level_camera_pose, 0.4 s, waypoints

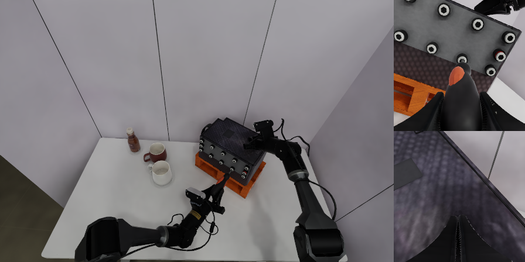R 251 637 544, -26 64 73, 94 1 33, 0. L 103 728 359, 61 7 79, 75 -37 -55, 32. Camera 901, 2 74 68, 100 -3 0
R563659386474564573594501533000 L526682340561507579575463445032

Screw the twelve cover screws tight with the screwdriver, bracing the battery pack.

R563661386474566571594501534000 L526682340553506584565561455000
